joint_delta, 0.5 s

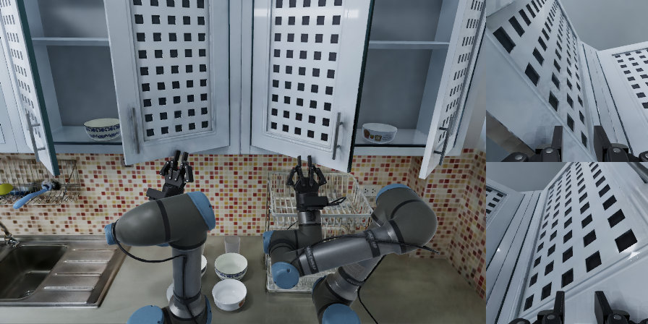R joints -1 -65 -135 105 58 -83, 277 -206 652, 52 4 86, 7 -100 0, 30. L joints -61 -83 -129 106 68 -56, 328 219 649, 37 -22 90, -50 -87 -1, 31. Camera -774 10 1057, 93 -1 -37, -1 -100 0

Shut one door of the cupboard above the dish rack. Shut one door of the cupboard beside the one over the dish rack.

R462509520469444497501 L562515501470452471499
